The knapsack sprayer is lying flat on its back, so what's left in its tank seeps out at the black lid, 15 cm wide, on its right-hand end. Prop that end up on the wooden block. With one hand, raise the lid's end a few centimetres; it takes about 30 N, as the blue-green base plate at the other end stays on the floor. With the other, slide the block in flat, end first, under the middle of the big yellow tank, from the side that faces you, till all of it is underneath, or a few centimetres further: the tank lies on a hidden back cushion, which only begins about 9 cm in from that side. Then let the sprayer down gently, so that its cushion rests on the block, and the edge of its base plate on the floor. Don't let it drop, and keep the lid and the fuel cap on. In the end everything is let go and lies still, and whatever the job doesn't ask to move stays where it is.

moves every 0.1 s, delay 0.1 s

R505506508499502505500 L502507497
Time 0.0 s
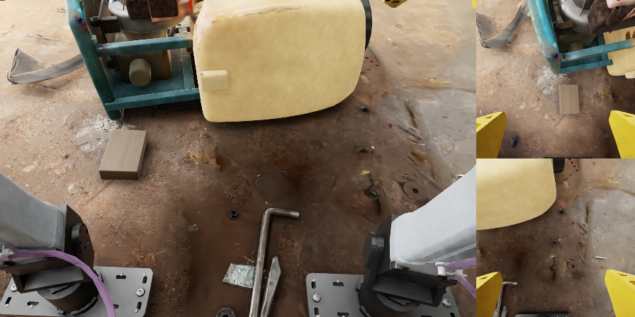C549 R563547358503589546600497499093 L436548365502588547600499499093

R509512517499504509500 L503514495
R516523534498508519500 L505523491502500500500
R520530547499510526500 L507522490505499501500
R522534555500512531500 L509524490508499501500
R520532559502512533500 L509526491509499502500
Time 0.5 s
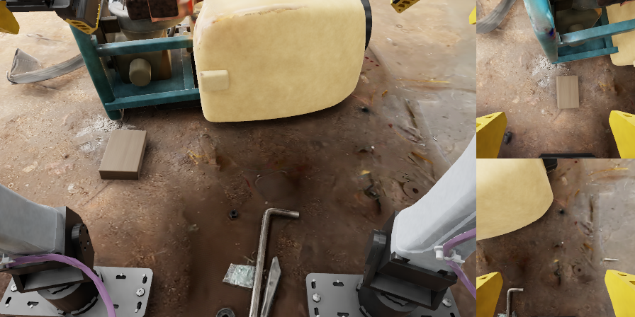C549 R570556366493591540599512489093 L438559361503591542600497499093

R518527560503513534500 L508530492509498502500
R519521561505514534500 L507531494509498502500
R519518562505515535500 L506531495509497502500
R519518561505516536500 L506531495509497502500
R517520560504517539500 L506531495509497502500
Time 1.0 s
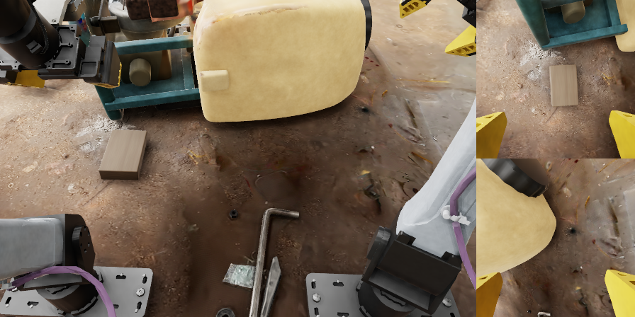C549 R581573388467585541582547469093 L442576353503590544600497498093

R515521559502518541500 L506531495509497501500
R511519555502517540500 L506531496509497501500
R508516552502516538500 L506531496509497501500
R502514548502514535500 L506528497509497501500
R501512547502513532500 L505524498509496501500
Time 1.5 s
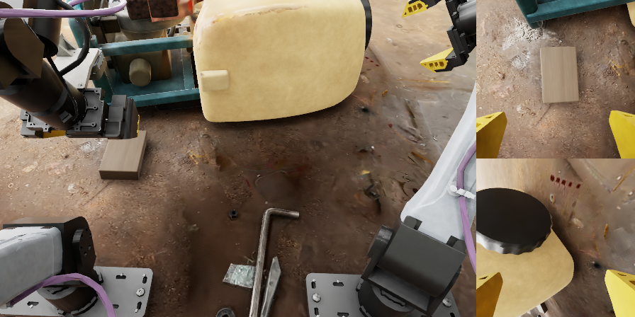C549 R589588408445567549547574453093 L446593346503589546600498498093

R496513545502513532500 L503518500509496501500
R490515545502513533500 L502515502508496501500
R484516543501513534500 L500506505507496501500
R476522542500512537500 L499500507506497501500
R475521537500510533500 L498494508506497501500
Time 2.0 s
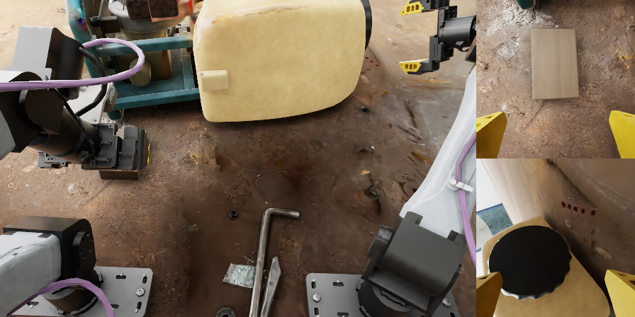C549 R589597423437547562510584446093 L448602342502586550600498500093

R480516532501508528500 L498495507505498501500
R489502522503504519500 L498496506504498501500
R495494514505501512500 L498496506504499501500
R497493507504499508500 L499497504504499501500
R495498502502497506500 L499498503
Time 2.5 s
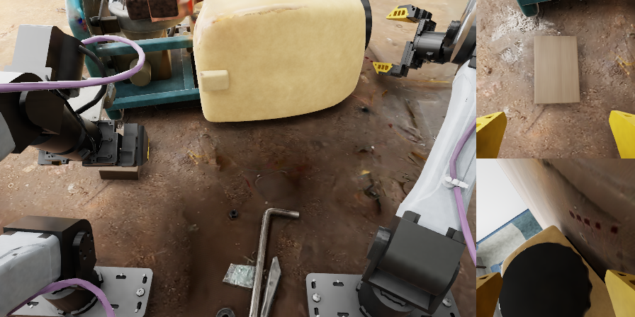C549 R585602433435531570483583447093 L448601344500585553600499501093

R494503499501497505500
R493505498500496505500
R494506498500497503500
R495506498499498502500
R497503499
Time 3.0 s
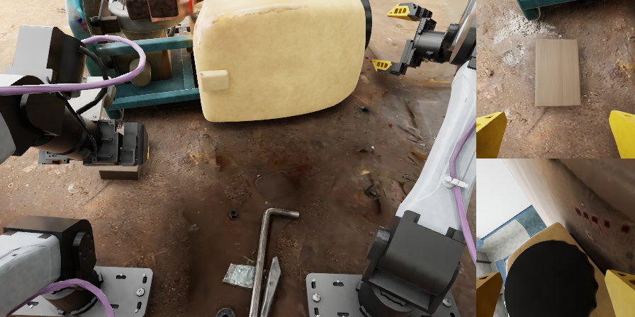C549 R584602433433528569481583448093 L447601344500584554600499502093

R498501499
R498501500
hold
hold
hold
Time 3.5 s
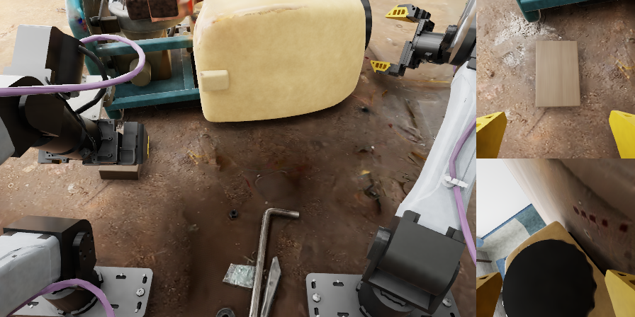C549 R583602433432527568480583448093 L447600344500584555600499502093

hold
hold
R499502502 L500502507503500500500
R496503504 L500504514507500500500
R492505509 L500516519509501500500
R489506513 L500524522509501501500
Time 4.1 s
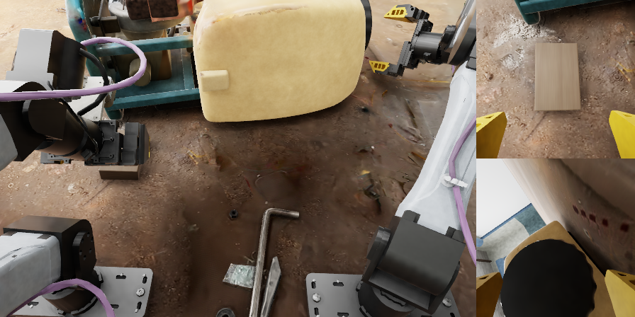C549 R583602433432527568481583448093 L448602346500582557600499502093

R487507515 L500529521509502501500
R489505518 L500527521510502501500
R490505516500503499500 L499520520509501501500
R490507515499503499500 L498515519507501501500
R490508512499504498500 L497509516505501501500
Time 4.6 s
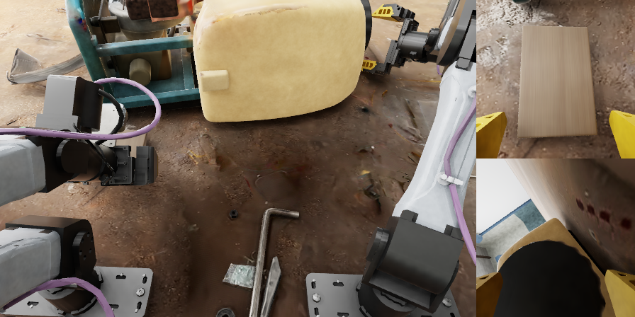C549 R576603436429525566481583448093 L448617349500581559600499502093

R490509509498504498500 L497508511503501501500
R490509506498504499500 L500499509504502501500
R491510503497504499500 L503493507505502500500
R489510502497504498500 L503494504504502500460
R487510502496504498500 L503495503503502500460
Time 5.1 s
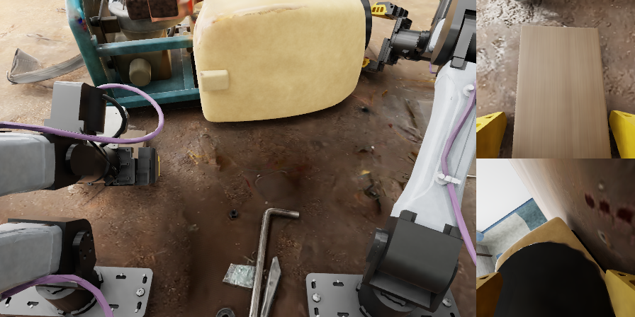C549 R573603438430524567480584450093 L447619351499580561600499503084

R487510502496503498500 L502493502501502500478
R487511502495503498500 L502487502501502500482
R487511502495502498500 L502487502501502500482
R487511502495502499500 L502483503501502500482
R487511502494502499500 L502481505
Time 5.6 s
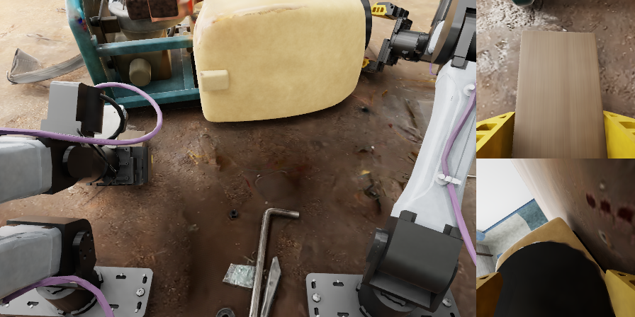C549 R573603438431523568480585451093 L447618351499579561600499503071

R487511502494502499500 L502478506
R487511502494502498500 L502478507
R487511502494502498500 L502479505
R487511502494502499500 L502480504
R487511502494502499500 L502480504
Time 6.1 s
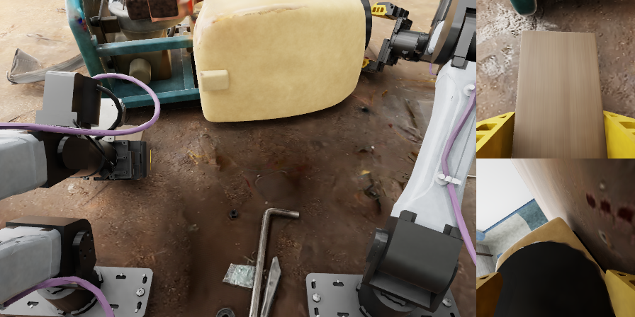C549 R573603438431523568480585451093 L447615351499579561600499503071

R487511502494502499500 L502482505
R487511502494502498500 L502485505
R487511502494502498500 L502487505
R487511502494502499500 L502487506
R487511502494502499500 L502487507
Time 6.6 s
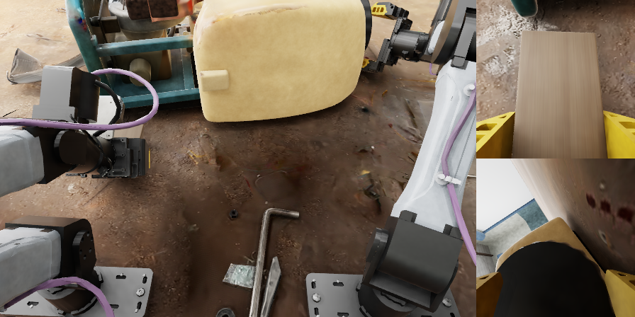C549 R573603438431523568480585451093 L447613350499580560600499503071

R487511502494502499500 L502488507503502500490
R487511502494502498500 L502493504
R487511502494502498500 L502498501
R487511502494502499500
R487511502494502499500
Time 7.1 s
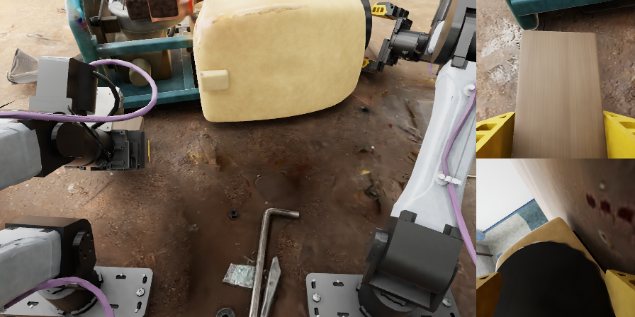C549 R573603438431523568480585451093 L447610352499578562600499502071

R495491502499502498500
R502471501504502497500
R504472500502505496500
R505474498500508496500
R505480498499508496500
R505484500498507497500
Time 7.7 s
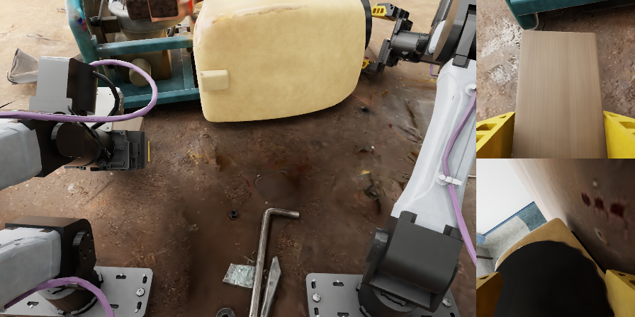C549 R573603437432525569480584450093 L447610352499578562600499502071

R506487503499507497500
R506489503498507497500
R506492502498507497500
R506495502497506497500
R506497501497506498500
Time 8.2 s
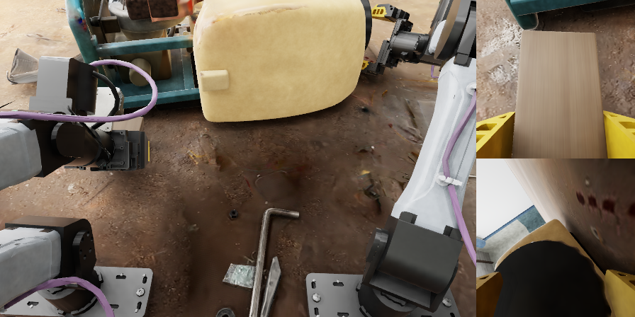C549 R574603436434526571479584449093 L447610352499578562600499502071

R506500501496506498500
R506501501496506498500
R506501501496506498500
R506501501496506498500
R506501501496506498500
R506501501496506498500
R505500501497505499500
R505500501497504499500
R504500500498503500500
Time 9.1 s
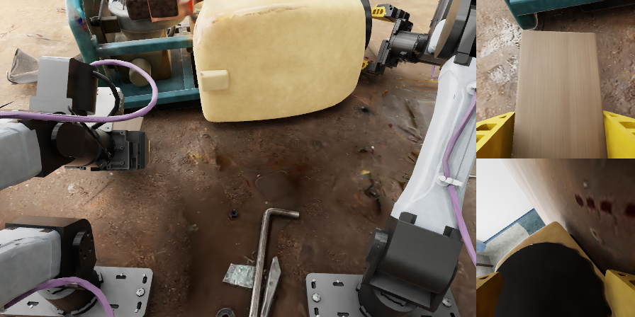C549 R574604436436528572478583449093 L447610352499578562600499502071

R503499500
R503499500
R502499500
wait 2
R495493501501498499500
R490488502502497499500
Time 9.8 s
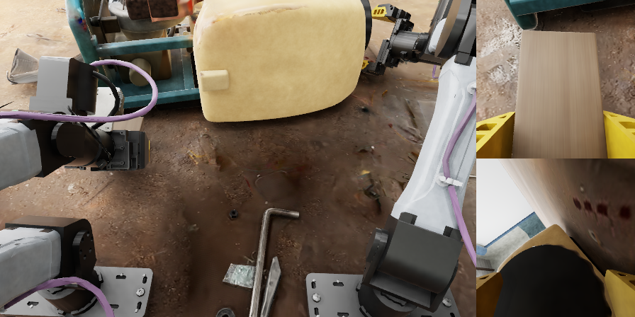C549 R574604437438529573477582448093 L447610352499578562600499502071

R487487502503497499500
R484487503504496499500
R482486503504495499500
R483486503504495499500
R487489502504495499500
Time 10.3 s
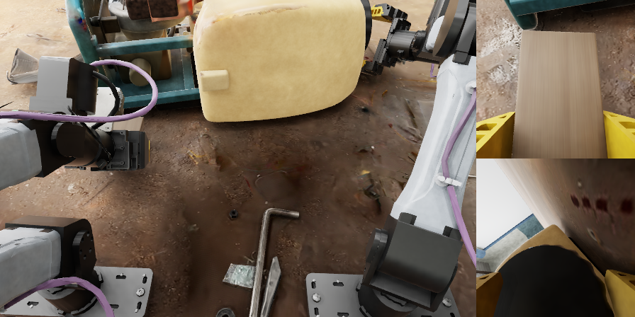C549 R573604437439531572477581446093 L447610352500578562600499502071

R491491502504496500500
R494493501504496500500
R495495501504497500500
R495496501504497500500
R495496501504497500500
R495496501504497500500
R495496501504497500500
R495496501504497500500
R495496501504497500500
R496496501504497500500
R496496501503497500500
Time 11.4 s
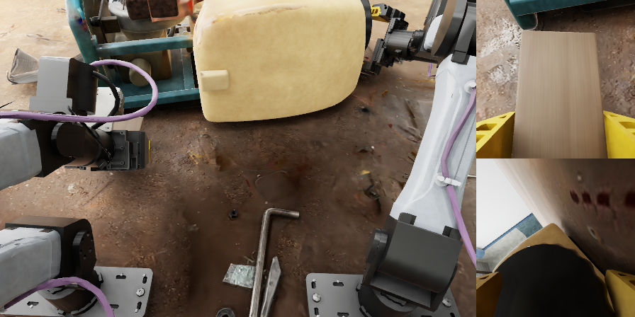C549 R572604437438532572478581446093 L447610352500578562600499502071

R496496501503497500500
R497496501503497500500
R499497501502498500500
R499497501
R499497501
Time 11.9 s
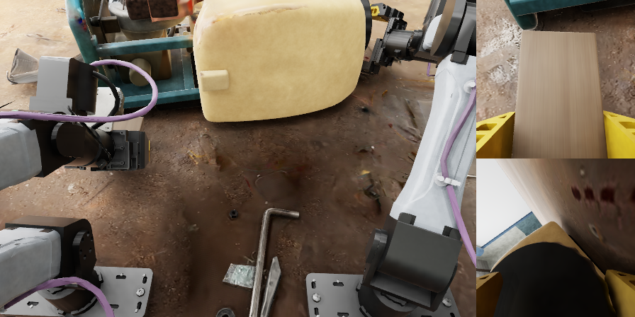C549 R571604437437531572479581446093 L447610352500578562600499502071

R499497501
R499497501
R500497501
R500497502
R500497502
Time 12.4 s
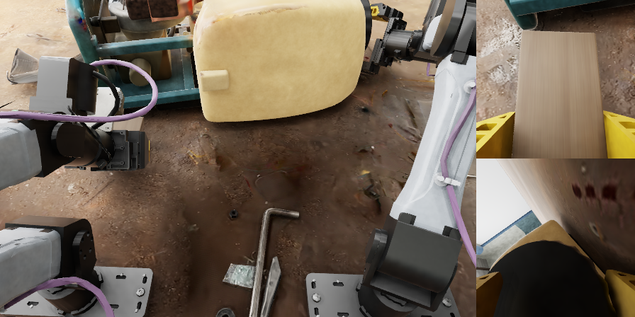C549 R570604437436530571479582446093 L447610352500578562600499502071

R501498502
R502498503
R502498503
R501490504503500499500 L509498496
R500483505504500499500 L518497493
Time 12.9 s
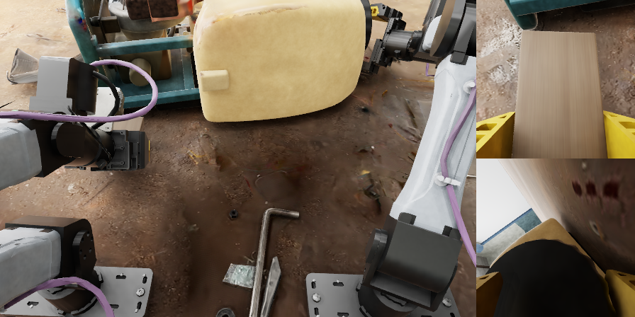C549 R570604437435530570479582446093 L448610352500578562600499501071

R499472506507499498500 L529496488499498499490
R498461508510498498500 L528497482498494500490
R497457508511498498500 L518499482496491501490
R496448509514497497500 L514500482496488501490
R494438509517496497500 L513500482496486502490
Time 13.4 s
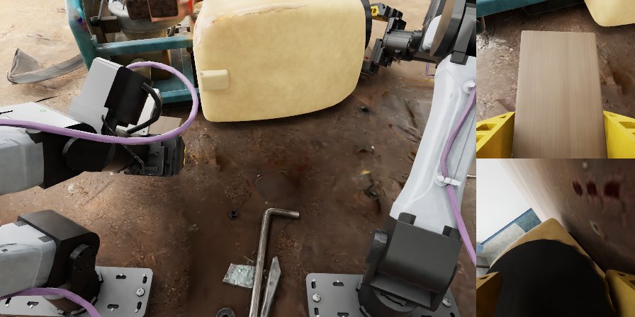C549 R570604437435530570479582446093 L465607348511577563599495490071

R494433509518496497500 L514500483497488503490
R494433509518496497500 L515503486497487504490
R494434509518496497500 L514503490498486505490
R494434509518496497500 L513502493499487505490
R494434509518496497500 L515502497501488504490
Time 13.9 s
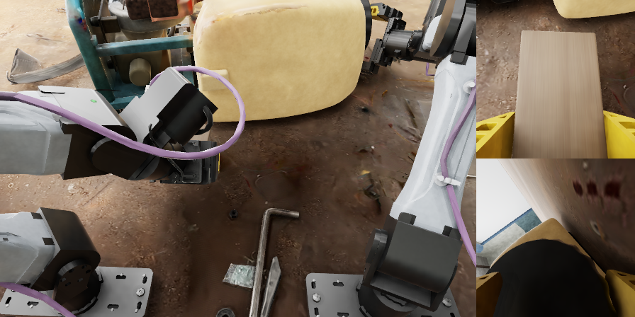C549 R570604437435530570479582446093 L480606343511579560599492492071

R494434509518496497500 L516502501502488504490
R494434509518496497500 L516501503502490504490
R494435509518496497500 L520502509503491504490
R494436508518496497500 L522502513504491504490
R495440507517496496500 L522503514504492504490
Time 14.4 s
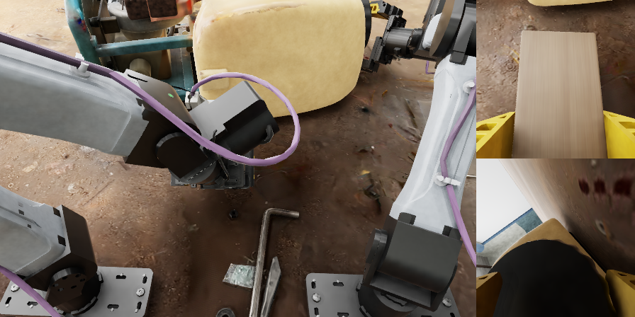C549 R570602438435529571479582447094 L494608341508581558600493497071

R495441505517495497500 L523504517505493503490
R495441505517495497500 L523505519505494503490
R495442505517496497500 L520506519505495504490
R495443505516496497500 L522507520504495505490
R496444505516496497500 L522507521504495505490
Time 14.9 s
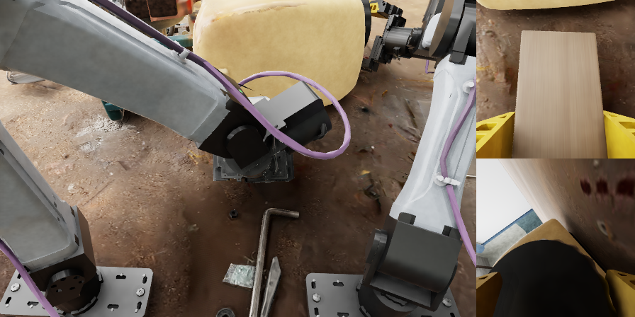C549 R570602438436529571479582447094 L509611347508581558600491499071

R496446504516496496500 L520508521504495506490
R496449502515496496500 L517509519504496506490
R497453500514496496500 L511509517504496506490
R498456499514496497500 L508508515504496507490
R498456499514496497500 L504507513503496507490
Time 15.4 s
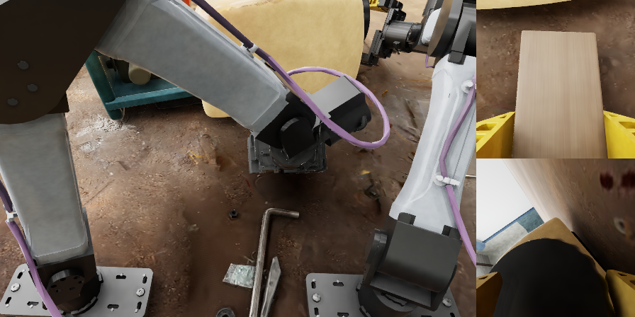C549 R569599439435528571479583448094 L523613353509580559599489500071

R498456499514496497500 L499507511503496507490
R498456499514496497500 L495507509503496508490
R498456499514496497500 L492508507503496508490
R498456499514496497500 L492508508503496508490
R498456499514496497500 L491508507503496508490
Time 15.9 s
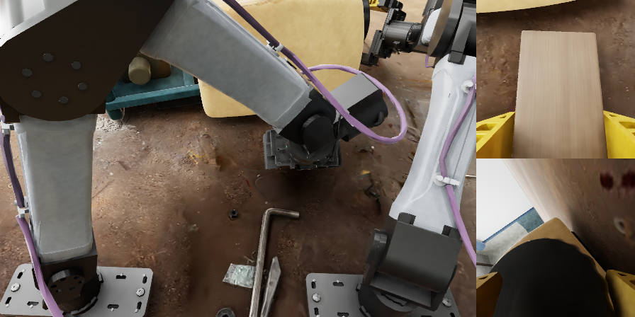C549 R569599439435528571479583448094 L529614356510580559599488500071

R498456499514496497500 L492507508503496508490
R497456499514496497500 L492507508502496508490
R497456499514496497500 L490507507502496508490
R497456499514496497500 L486507505502496509490
R498456499514496497500 L482508503502496509490
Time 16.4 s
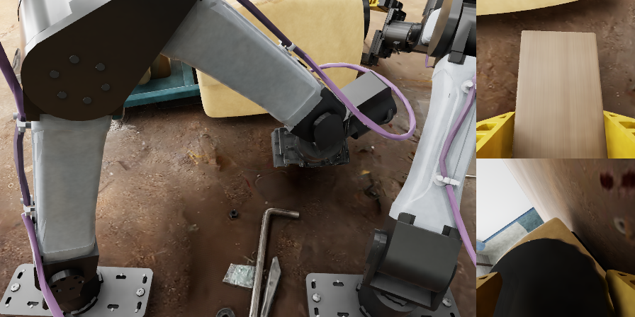C549 R569599439435528571479583448094 L533614357511579560599487500071

R497456499514496497500 L481508502502496509490
R497456499514496497500 L481508502502496509490
R497456499514496497500 L481508502502496509490
R497456499514496497500 L482508502501496509490
R497456499514496497500 L484507500500497508490
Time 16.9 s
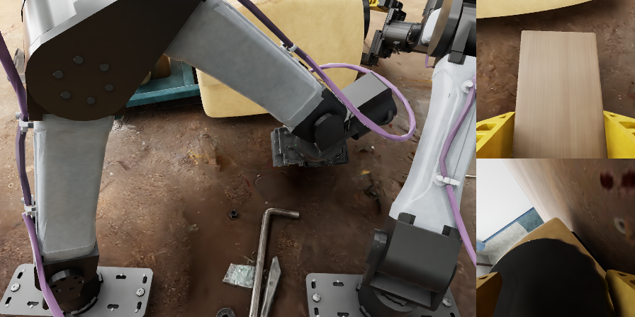C549 R569599439435528571479583448094 L532615358509579561599488501071

R497456499514496497500 L487505499500498506490
R497456499514496497500 L492502500500499504490
R497456499514496497500 L495502500
R497456499514496497500 L497502499
R497456499514496497500
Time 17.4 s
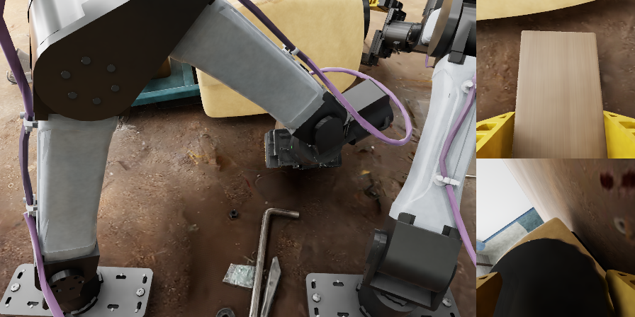C549 R569599439435528571479583448094 L529616358503578562600494503071

R497456499514496497500
R497456499514496497500
R496458501516496496500
R494460504519495495500
R493462506521495494500
R492465508523495493500
R491463509525495492500
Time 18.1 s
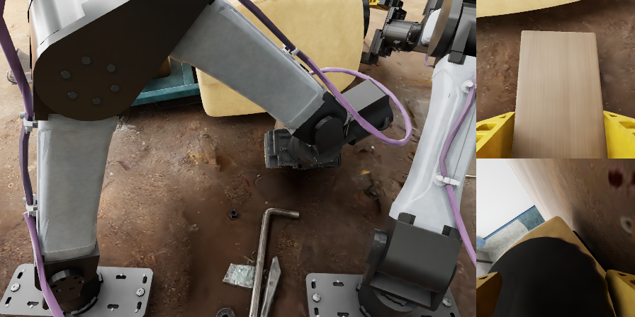C549 R569598440435525571480585451094 L529616358502578562600495503071

R490462510526496491500
R489462510526497490500 L500502510501500498490
R489462510526498489500 L501503519502501495490
R491465509524498490500 L497505528502501495490
R492467509522498491500 L494506534502502495490
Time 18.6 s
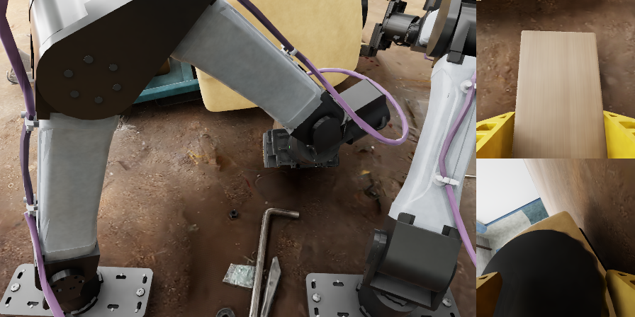C549 R568593441433519572484591462094 L527617360502578562600495504071

R492469508520498492500 L497507532502502495490
R493471508519499492500 L501508526502503495490
R493472508518499492500 L506507516501504496490
R493473508518499492500 L508505509500504496490
R493473508518500492500 L510503503499504497490
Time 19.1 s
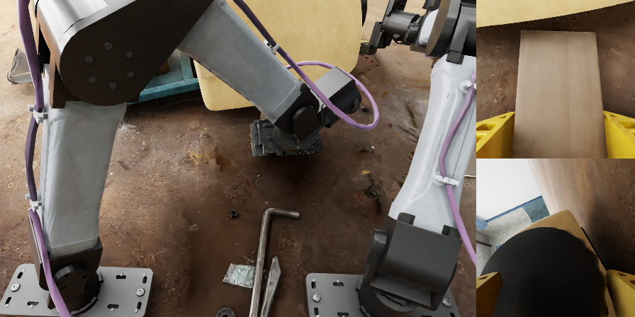C549 R567592441432517572485592464094 L523620370500577564600494507071

R494473508518500492500 L513502500499505498490
R494473507517500493500 L512502500499505499523
R495475507516500493500 L512502500499505498523
R496475506515500494500 L511502501499504498518
R496476506514500494500 L512498502499504497500
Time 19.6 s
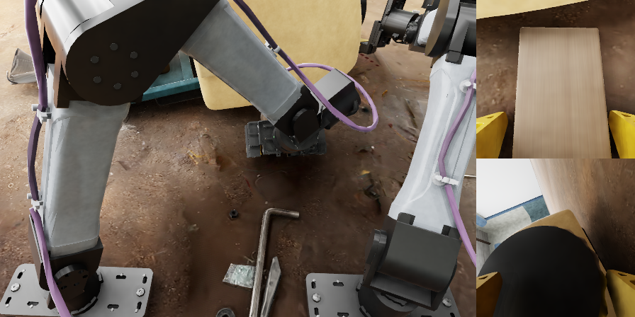C549 R567591442432516572487593467094 L523621370500577563600495507091

R496476506514500495500 L512498502500504497500
R496476506514500495500 L512498502500504497500
R496476506514500495500 L512497497502503498500
R496476506514500495500 L511496492503503498500
R496476506514500495500 L510495481507502500500
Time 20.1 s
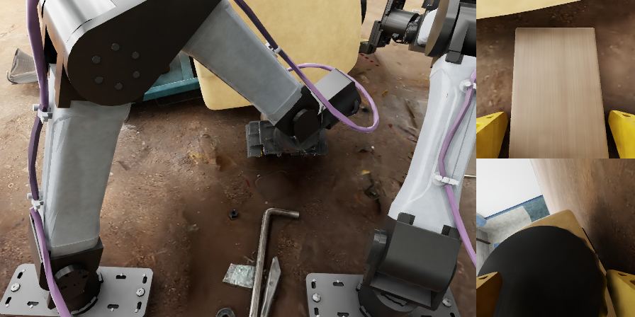C549 R567591442432516572487594467094 L524621369501577563600494505092

R496476506514500495500 L507494476509501502500
R496476506514500495500 L501495478510499502500
R496476506514500495500 L497493483510497501500
R496476506514500495500 L494491488510495500500
R496476506514500495500 L494490490510495500500
